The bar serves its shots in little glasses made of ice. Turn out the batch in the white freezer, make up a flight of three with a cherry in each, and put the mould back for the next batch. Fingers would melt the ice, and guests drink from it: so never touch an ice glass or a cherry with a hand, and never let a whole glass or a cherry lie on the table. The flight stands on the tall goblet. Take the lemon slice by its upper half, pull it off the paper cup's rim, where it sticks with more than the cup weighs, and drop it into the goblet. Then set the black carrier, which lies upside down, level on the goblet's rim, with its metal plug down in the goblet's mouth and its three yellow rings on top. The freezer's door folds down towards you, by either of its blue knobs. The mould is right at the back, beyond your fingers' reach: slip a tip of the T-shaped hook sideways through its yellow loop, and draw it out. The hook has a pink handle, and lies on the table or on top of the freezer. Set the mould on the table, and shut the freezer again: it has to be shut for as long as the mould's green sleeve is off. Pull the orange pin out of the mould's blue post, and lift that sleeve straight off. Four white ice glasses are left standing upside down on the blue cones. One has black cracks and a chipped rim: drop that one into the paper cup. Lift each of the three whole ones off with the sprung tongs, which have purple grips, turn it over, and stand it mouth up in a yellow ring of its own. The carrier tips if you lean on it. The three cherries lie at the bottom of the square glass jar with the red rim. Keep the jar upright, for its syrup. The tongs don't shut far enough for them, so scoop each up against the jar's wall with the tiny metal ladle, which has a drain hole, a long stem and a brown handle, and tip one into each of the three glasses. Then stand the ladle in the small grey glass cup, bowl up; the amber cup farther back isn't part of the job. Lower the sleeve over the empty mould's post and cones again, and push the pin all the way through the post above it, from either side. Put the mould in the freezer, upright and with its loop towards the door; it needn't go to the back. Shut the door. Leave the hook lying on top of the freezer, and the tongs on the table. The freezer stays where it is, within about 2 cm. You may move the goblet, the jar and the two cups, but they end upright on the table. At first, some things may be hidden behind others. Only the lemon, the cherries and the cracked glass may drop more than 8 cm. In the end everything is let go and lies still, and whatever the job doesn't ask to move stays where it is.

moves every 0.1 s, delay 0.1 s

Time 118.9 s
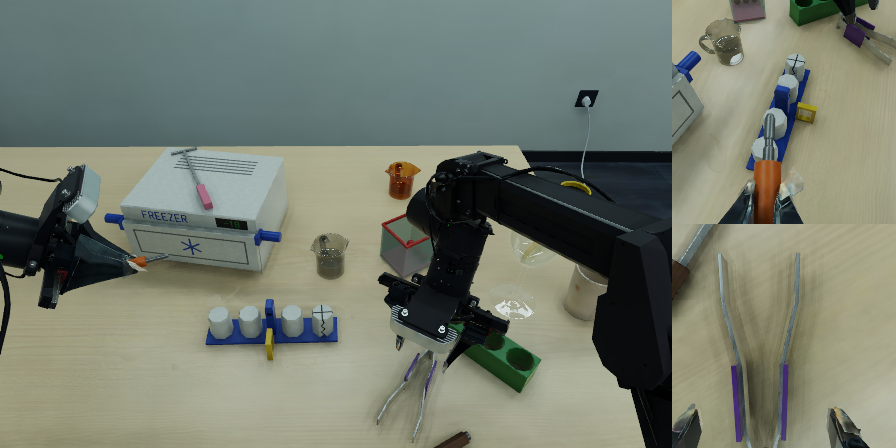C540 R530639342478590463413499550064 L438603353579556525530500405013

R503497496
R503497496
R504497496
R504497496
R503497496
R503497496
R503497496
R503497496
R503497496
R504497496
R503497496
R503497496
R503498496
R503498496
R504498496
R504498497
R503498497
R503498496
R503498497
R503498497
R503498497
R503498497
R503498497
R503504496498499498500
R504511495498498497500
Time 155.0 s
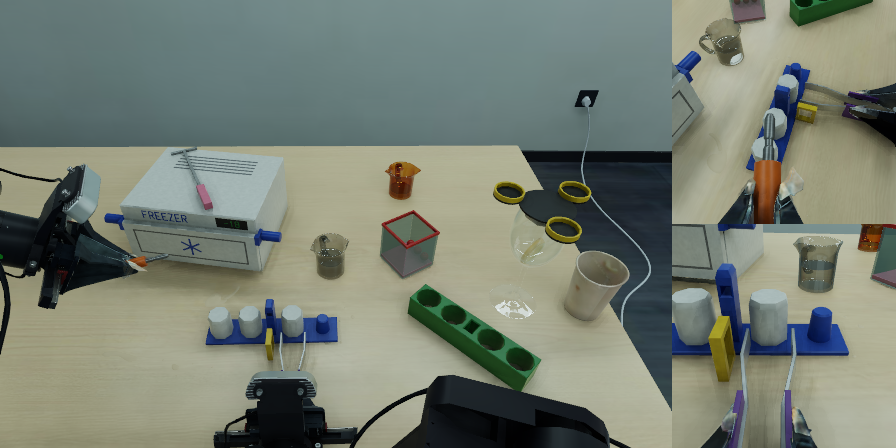C540 R485645338497518598600500503026 L438603353579556525530500405013

R499502500
hold
hold
hold
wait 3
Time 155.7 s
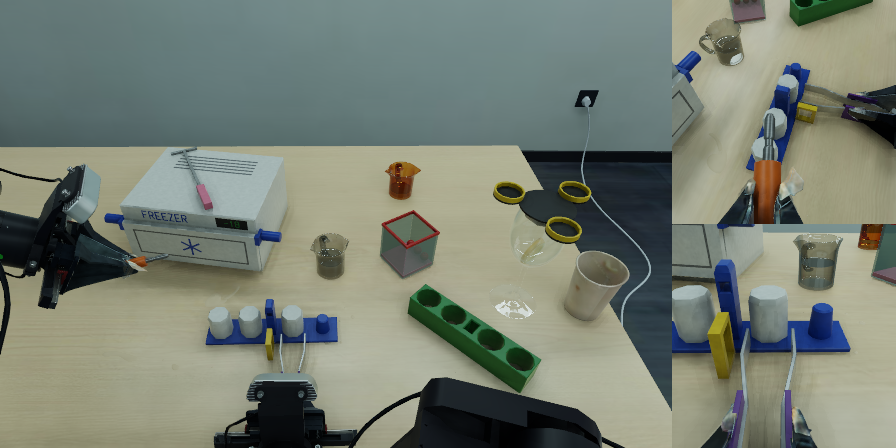C540 R485645338497518598600501503026 L438603353579556525530500405013

R499501500499499501514
hold
R500501500499500500493
R501500500500500500487
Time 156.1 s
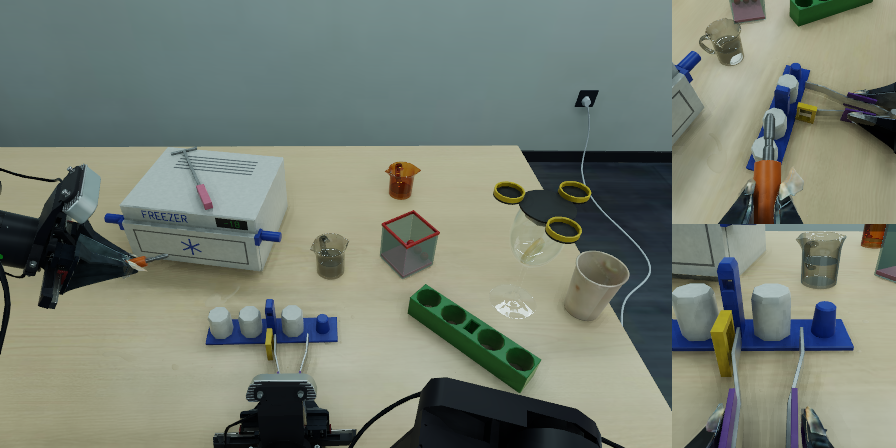C540 R485646338496518598600501504034 L438603353579556525530500405013

R501500500500500500492
hold
hold
hold
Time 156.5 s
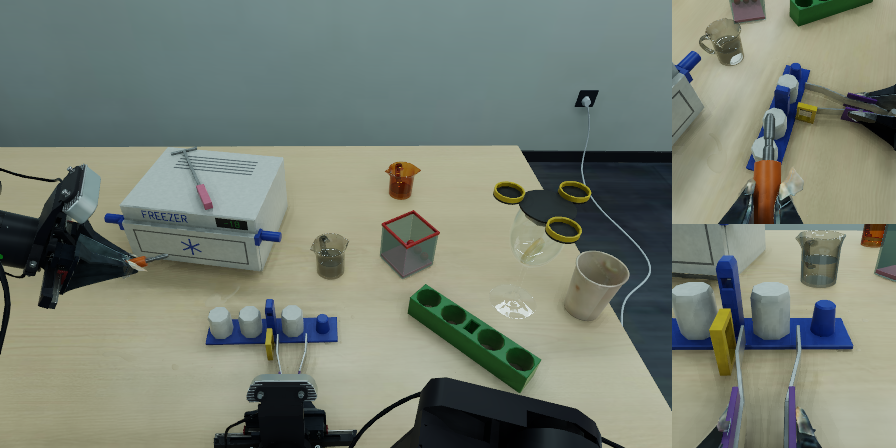C540 R485646338496518598600501504029 L438603353579556525530500405013

R500499500500500500507
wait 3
R500498503
R500497505
R500497508
R499496511
R499496512
R498496512
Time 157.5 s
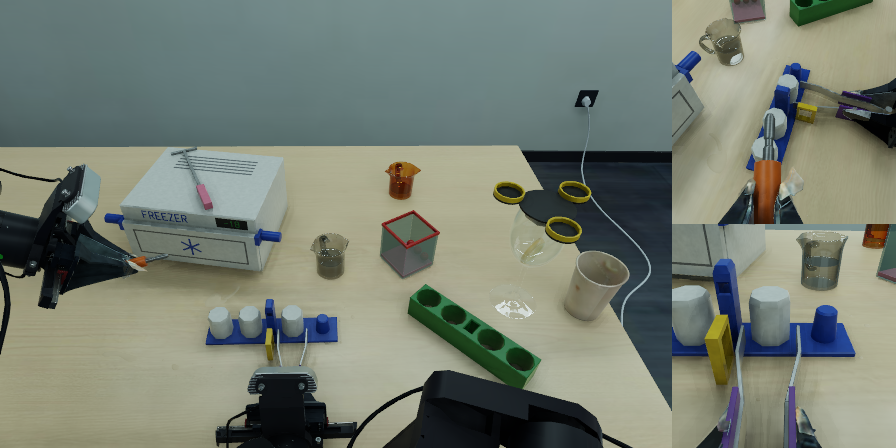C540 R485646342496519598600501503029 L438603353579556525530500405013

R499497512
R498497511
R498498511
R498498510
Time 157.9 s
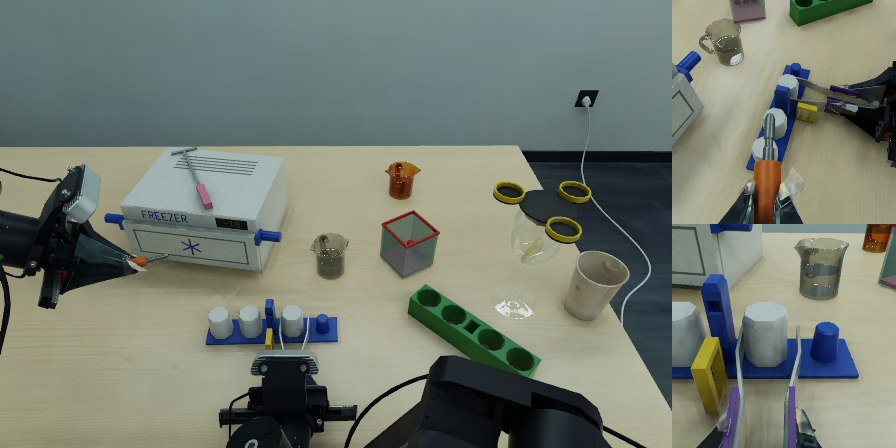C540 R485645346497519598600501503029 L438603353579556525530500405013

R499499506
R499499502
R498499500
hold
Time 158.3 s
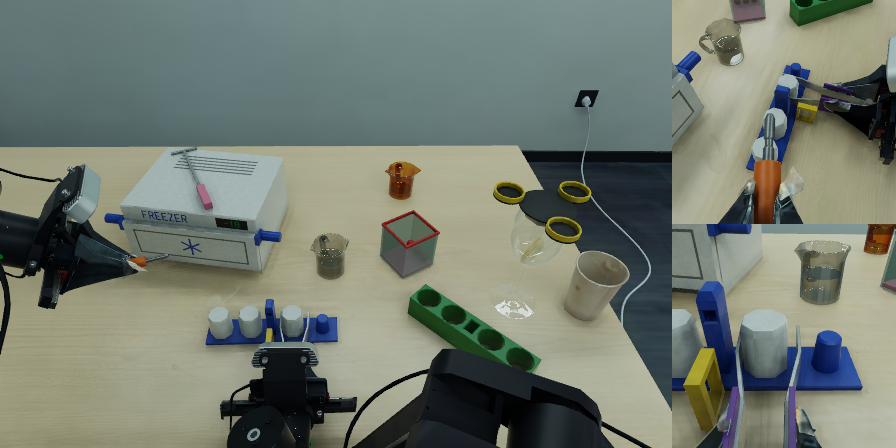C540 R485645348497519598600501503029 L438603353579556525530500405013

R498499500
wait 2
R499499500500500500490
hold
R500500500500500500473
R500500500500500500475
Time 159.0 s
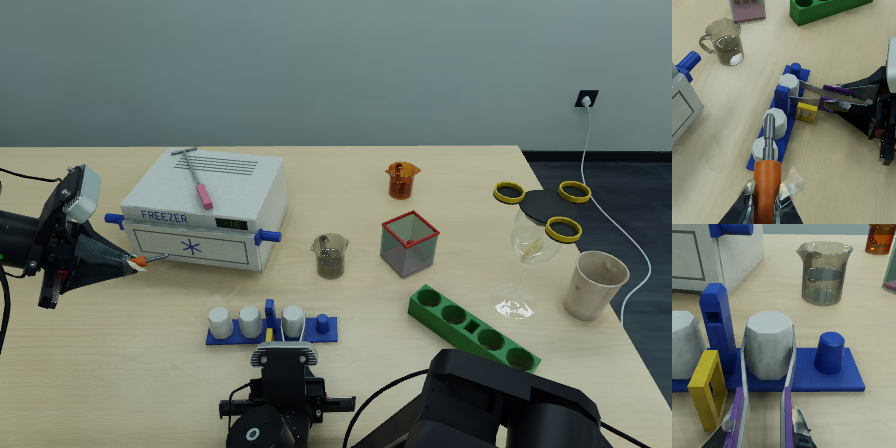C540 R485644348496519598600501503026 L438603353579556525530500405013

R500500500500500500475
R500500500500500500475
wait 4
R500493500
R500486500
R500480500
R500476500
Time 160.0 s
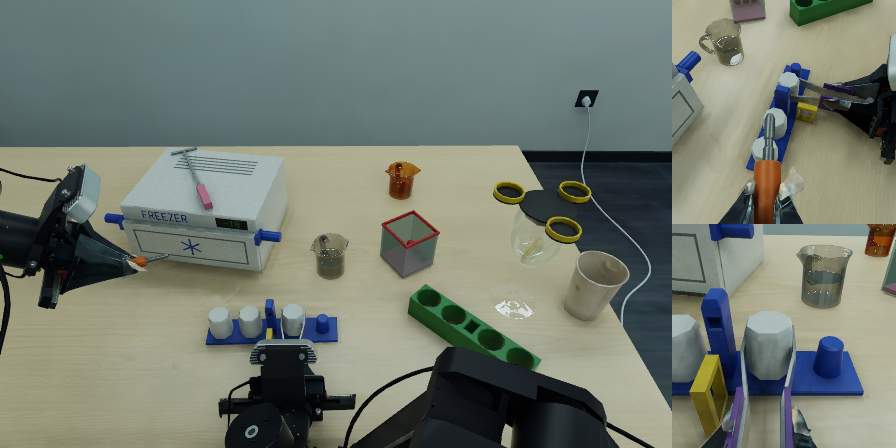C540 R485641348496519598600501504026 L438603353579556525530500405013

R501471499
R501466499
R504460500500502507490
R508458501500503515490
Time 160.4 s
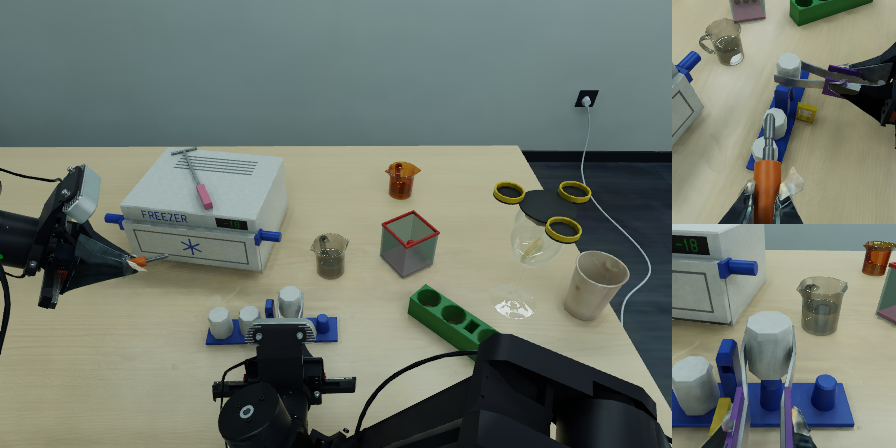C540 R485630348496519598600503504026 L438603353579556525530500405013

R514460503501505526490
R519464505501507535490
R522468505501508539490
R524468506502508540490
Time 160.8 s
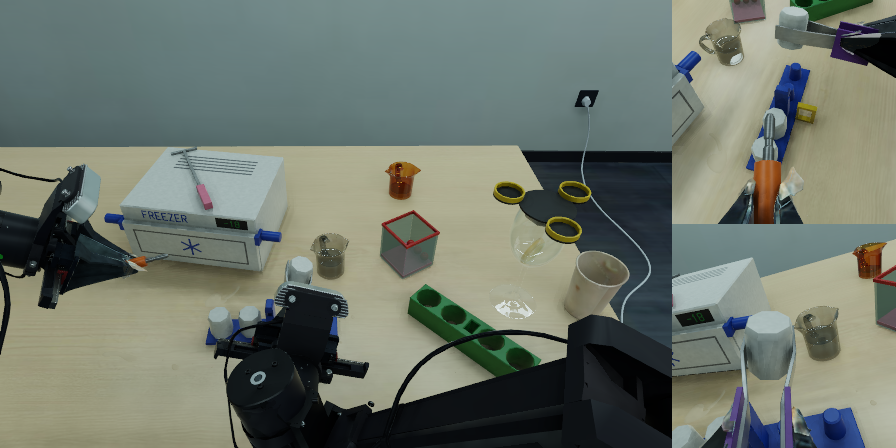C540 R490615349496517598592540497026 L438603353579556525530500405013

R524469506502507540490
R525470506503506540490
R527472506503506541490
R528473507504506541490
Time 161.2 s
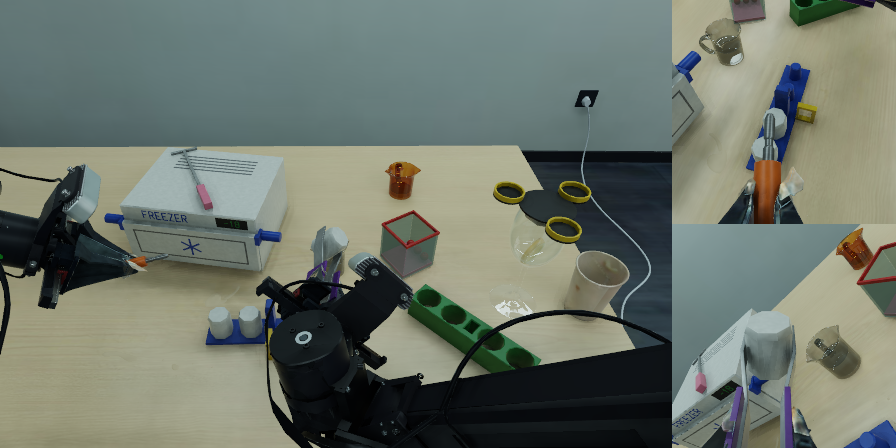C540 R499604352498514599561579490026 L438603353579556525530500405013

R529474508505505541490
R531475508505505541490
R532476508506504542490
R533477508506504542490
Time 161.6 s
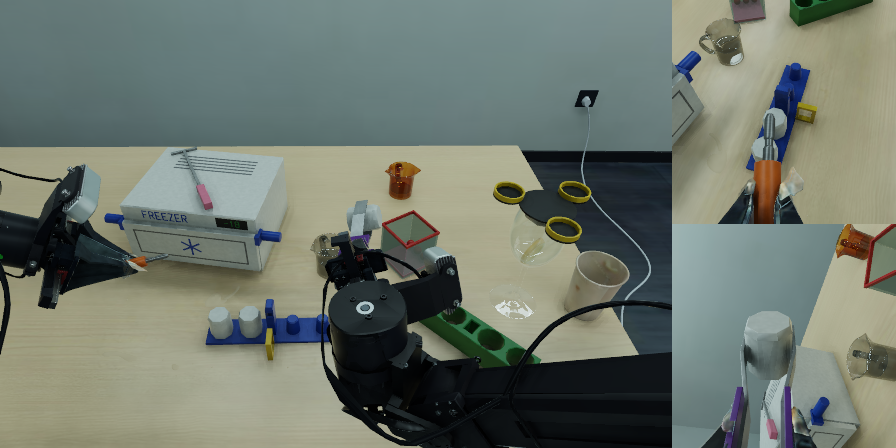C540 R511595355500508600514599492026 L438603353579556525530500405013

R534480509507503541490
R534482509507503541490
R535484509508502541490
R535484509509501541490
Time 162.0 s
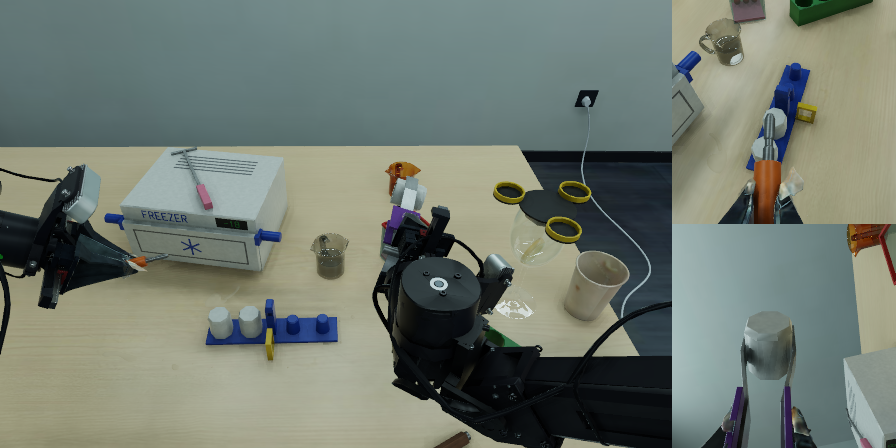C540 R525589359503502600465594499026 L438603353579556525530500405013

R536486509509500541490
R537487509510499541490
R537489509511498541490
R537490509511498541490
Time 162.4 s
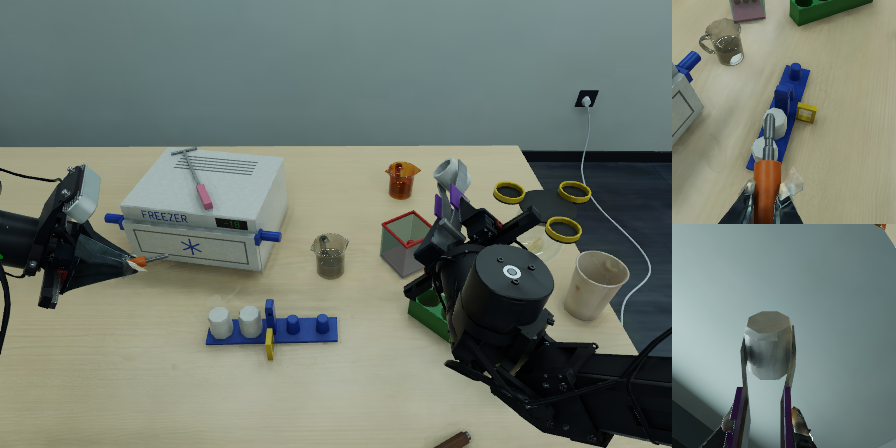C540 R540586364507495600424565508026 L438603353579556525530500405013

R537491509512497541490
R538492509513496541490
R533493508513494537490
R529493507513494533490
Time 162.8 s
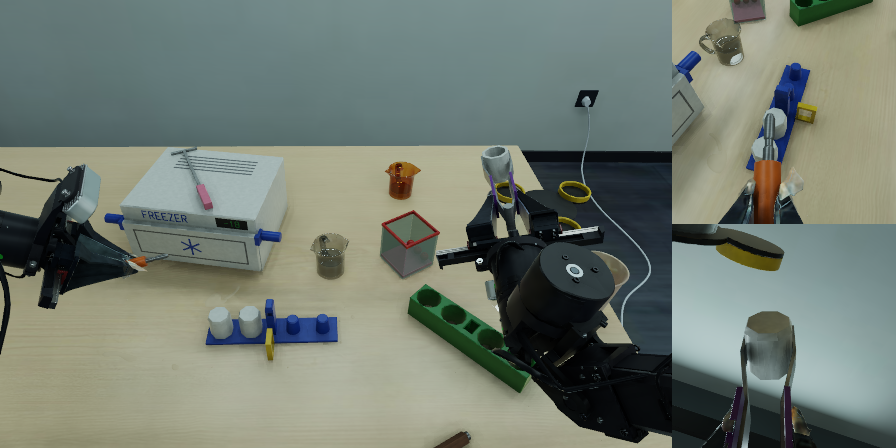C540 R555584368510487599403521513026 L438603353579556525530500405013

R516501504510494523490
R507509502507495514490
R500511500505496507490
R498509499504497503490
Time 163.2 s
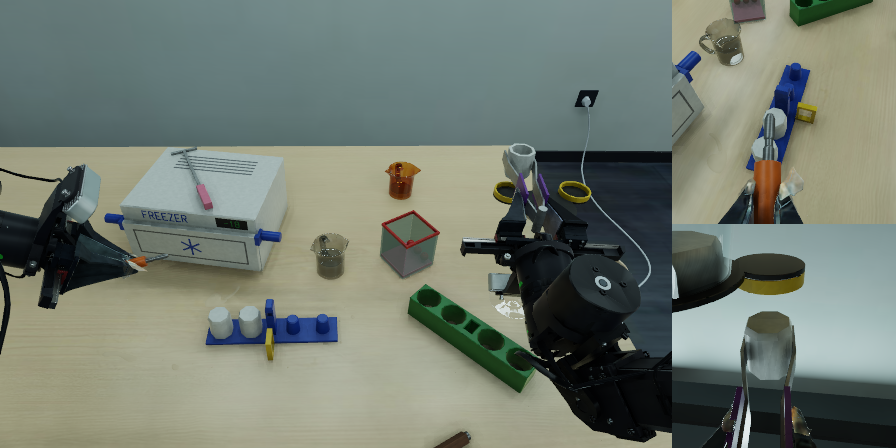C540 R560587369510482598400500510026 L438603353579556525530500405013

R500506499501499501490
R502505500499501500490
R501502500
hold
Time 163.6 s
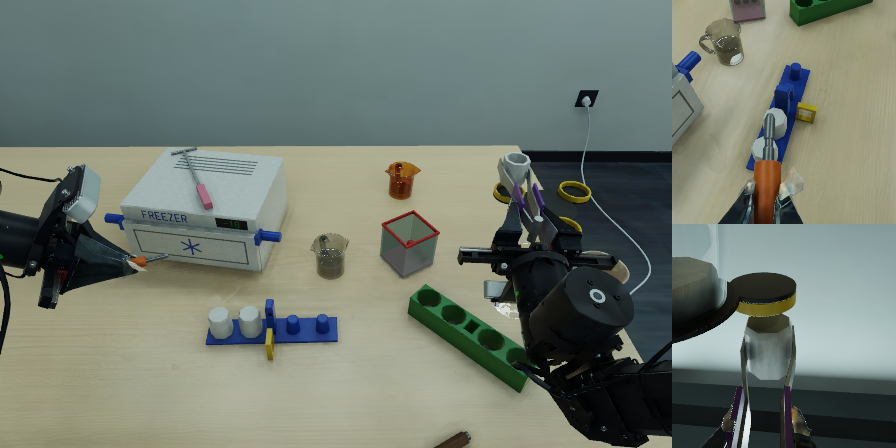C540 R560590369509481598400499510026 L438603353579556525530500405013

hold
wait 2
R501504501
R501507503
R501508502
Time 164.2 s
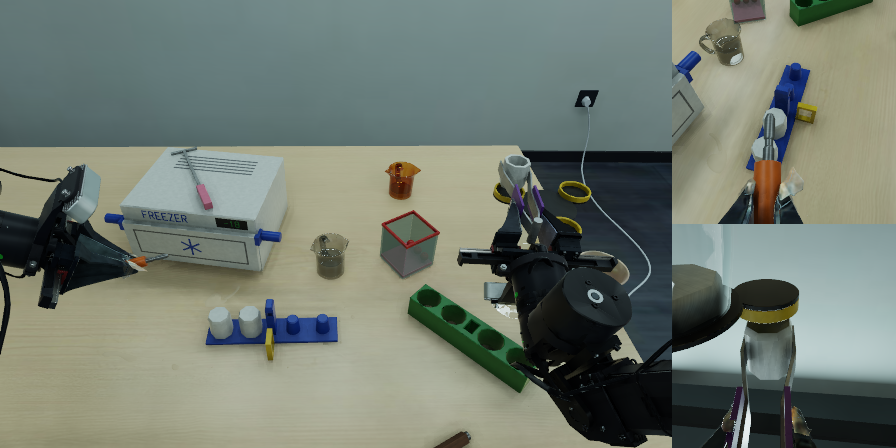C540 R560591370510482598400500510026 L438603353579556525530500405013

R501507500
R500506500
R499505500
hold
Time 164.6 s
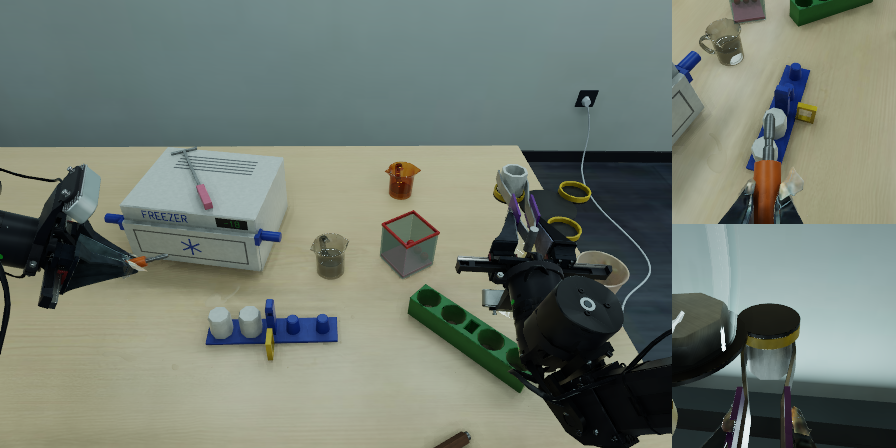C540 R561595370510482598401500510026 L438603353579556525530500405013

hold
hold
hold
R499500500500499500509
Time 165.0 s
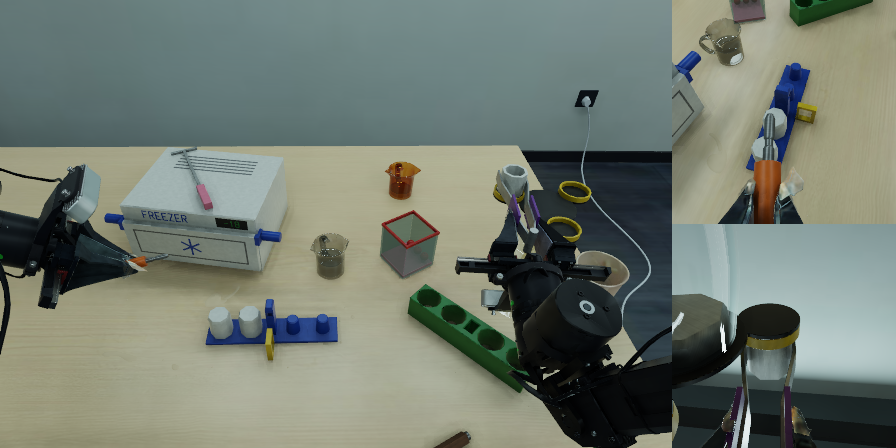C540 R561595370510482598401499510026 L438603353579556525530500405013

hold
hold
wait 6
R500501496
R499502492
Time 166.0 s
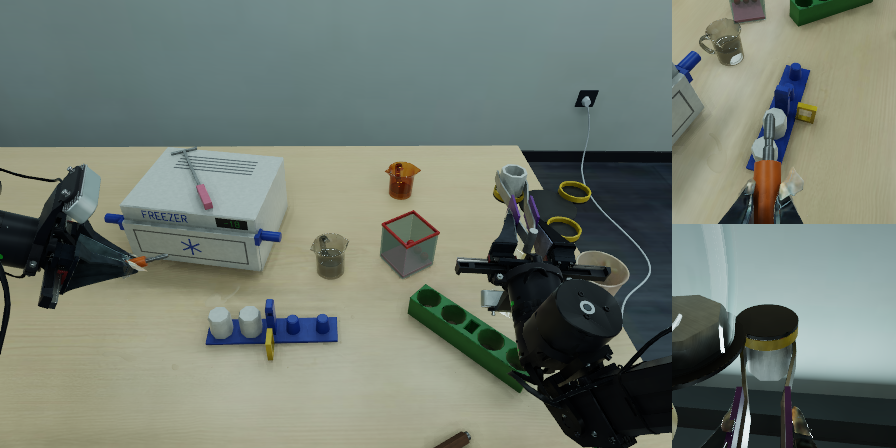C540 R560596370509482598400500509026 L438603353579556525530500405013

R499500490
R500498489
R501497488
R501497488
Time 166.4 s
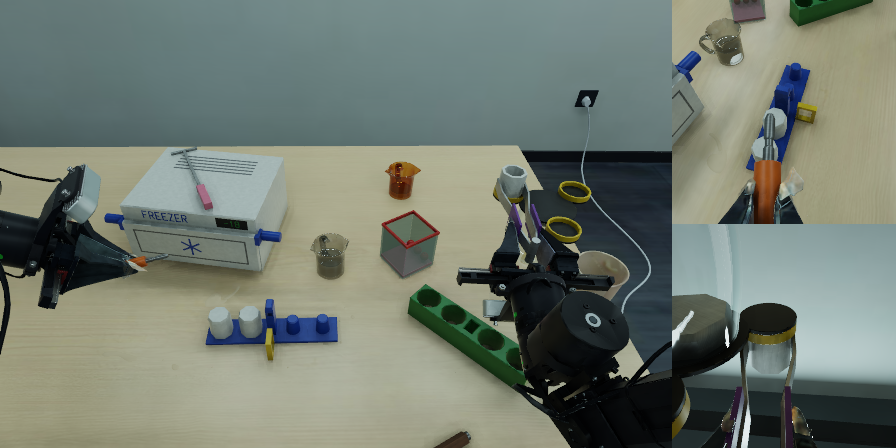C540 R560596366509483598400499509026 L438603353579556525530500405013

R501497489
R501498489
R502497493
R503497497
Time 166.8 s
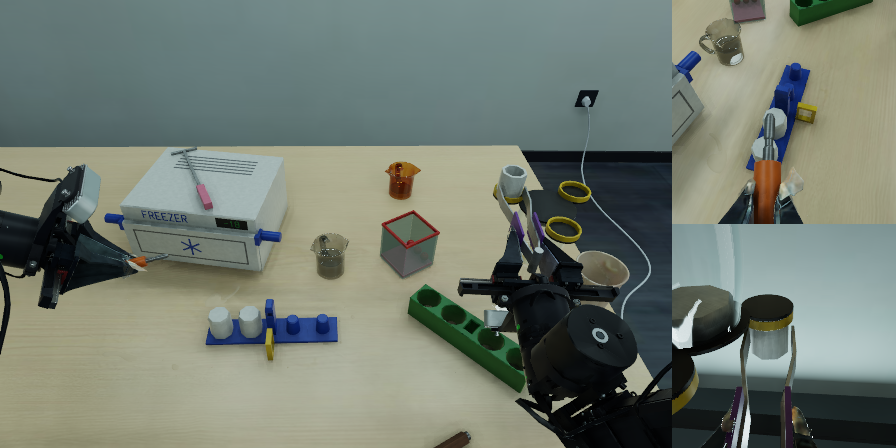C540 R559596362508482598400499508026 L438603353579556525530500405013

R503498499
R503498499
R503498499
R503498499
R502498500
R502498500
R503498499
R503498499
R502498500
R502498500
R503498499
R503498499
R503498500
R502498500
R502498499
R502498499
R503498500
R503498500
R502498499
R502498499
R502498500
R503498500
R503498500
R496501495499502494500
R490503490496503488500
R480508482493504477500
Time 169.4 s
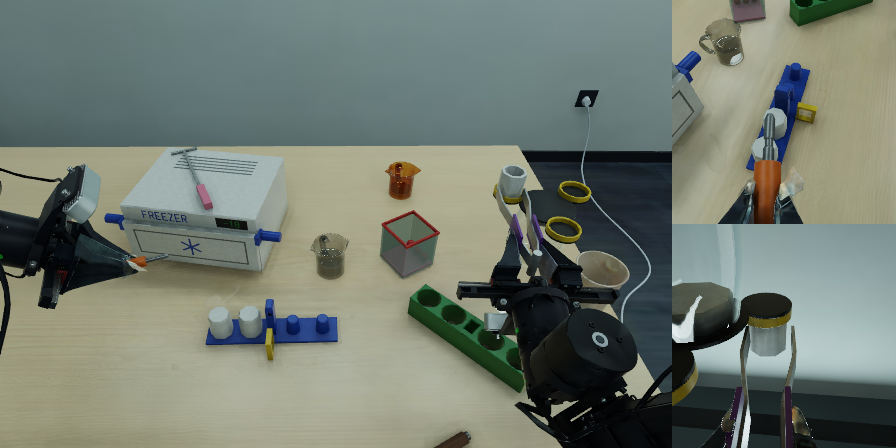C540 R557597360507484598401506508026 L438603353579556525530500405013

R474513477490505468500
R470517477488505462500
R469517478488504460500
R468517480489503459500
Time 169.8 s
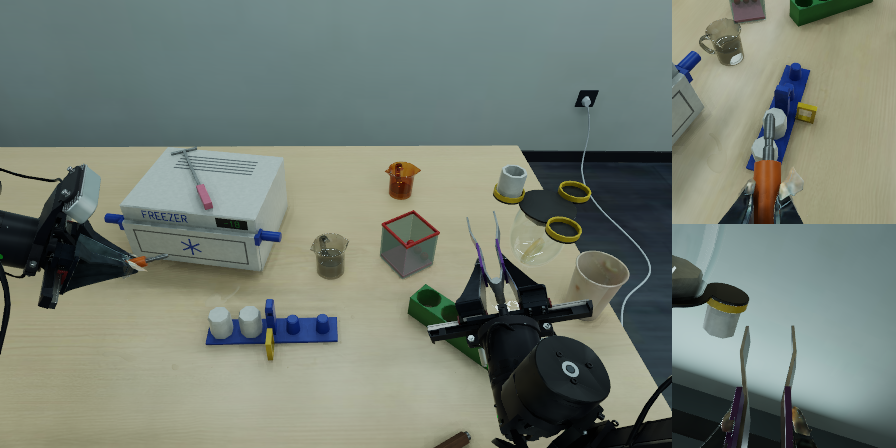C540 R544602351503493600412547506026 L438603353579556525530500405013

R467516482490503459500
R466516484491502459500
R466516486491501458500
R466516488491500458500
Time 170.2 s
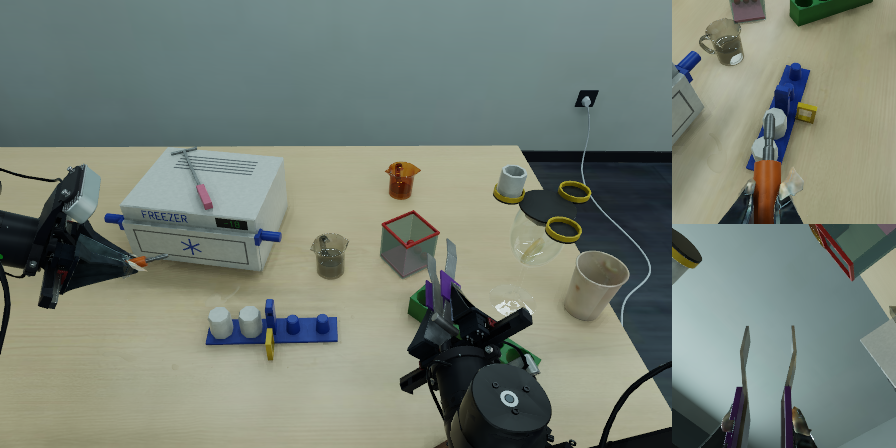C540 R529608344500501600445584499026 L438603353579556525530500405013

R466516488492500457500
R466516490493499457500
R465516491494498457500
R465515493494497457500
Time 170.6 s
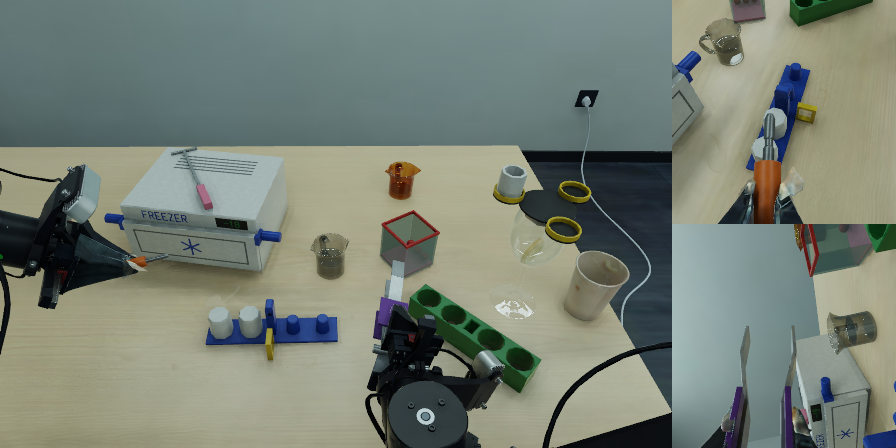C540 R514613340497509600493599491026 L438603353579556525530500405013

R465514493495497457500
R466514495496497457500
R466514496497497457500
R466513497497496456500
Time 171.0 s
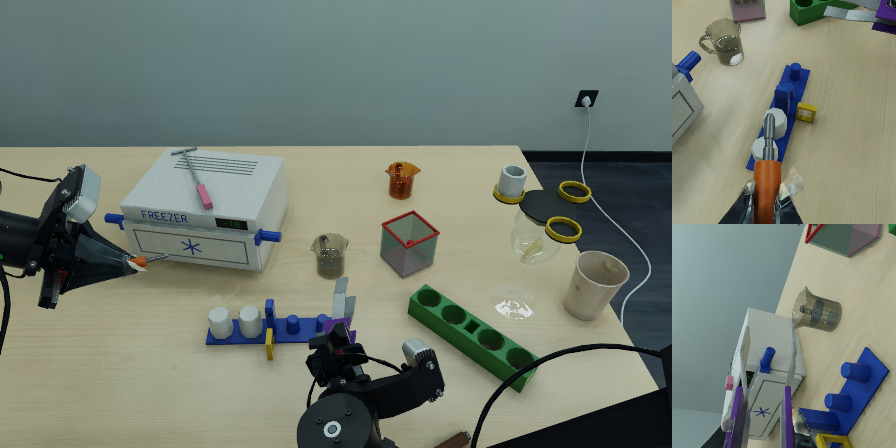C540 R498618338495515599543590488026 L438603353579556525530500405013

R467511498498496456500
R467511499499495456500
R467511500499495457500
R467509500500496457500
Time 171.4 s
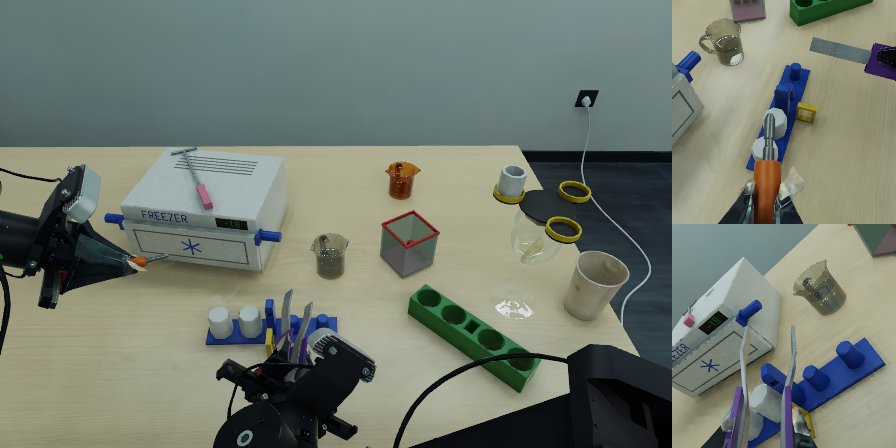C540 R483623337494519598582557494026 L438603353579556525530500405013

R468508501502496457500
R472508501502497461500
R476507502503498465500
R488509501503500477500
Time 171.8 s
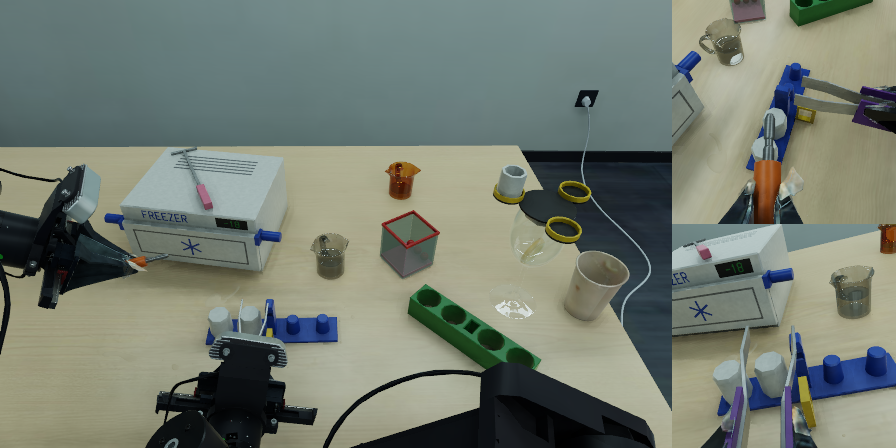C540 R470627337495519598599514503026 L438603353579556525530500405013

R498513500502502487500
R501509501501502494500
R501504501500501496500
hold
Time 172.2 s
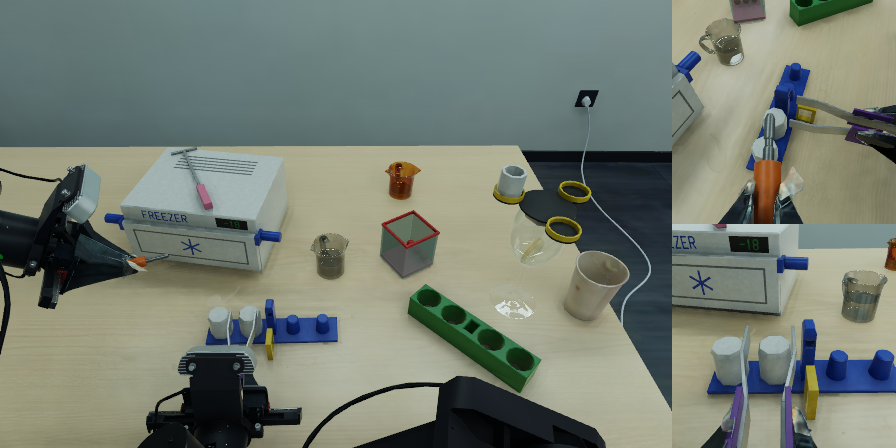C540 R468631337495519598600503504026 L438603353579556525530500405013

R502499501
R502499501
R502498500
R502499500
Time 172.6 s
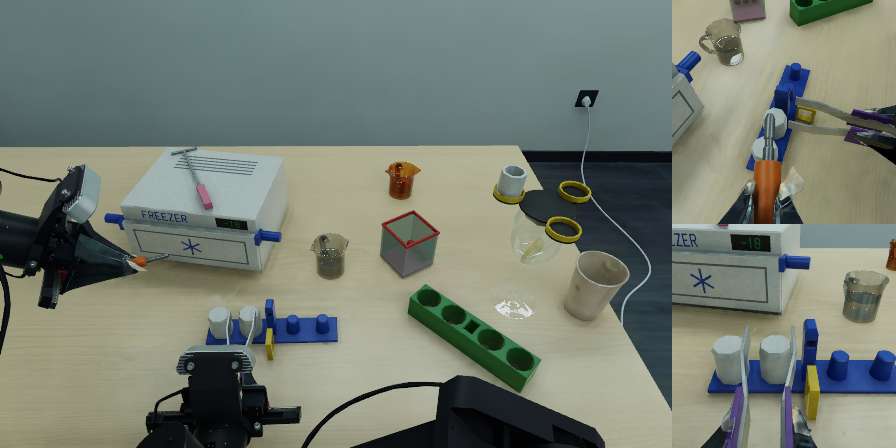C540 R468631338495519598600502505026 L438603353579556525530500405013

R503499500
R502499500
R502499500
R502499500
R503499500
R503499500
R502499500
R502499500
R503499500
R503500500
R503499500
R503499500
R503500500
R503499500
R503499500
R503500500
R503499500
R503499500
R503500500
R503500500
R502506500
R502514500
R501523501
R501527501
